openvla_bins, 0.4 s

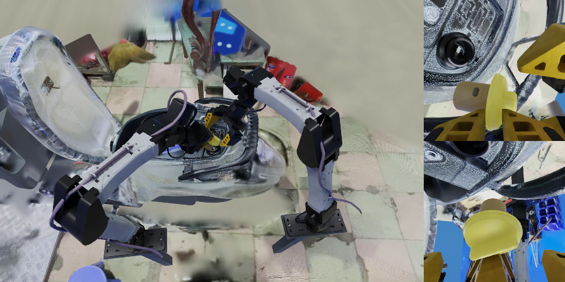R 15 -23 839, -60 68 41, 55 73 -41, 79. L -15 -4 835, 57 9 82, 63 -69 -36, 12. Camera 1563, -2 -51 -86

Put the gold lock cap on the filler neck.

120 139 141 124 130 127 213 128 128 128 128 128 128 0
